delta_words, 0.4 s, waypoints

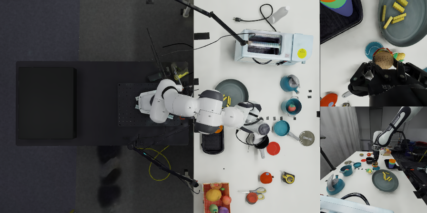R 638 1901 -69, 6 99 11, 41 -12 91, 64. Camera 1992, 2 100 1, 100 -2 0

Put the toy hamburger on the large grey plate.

R left 6 up 12 near 2 tipnear 1 cw 1 close 41
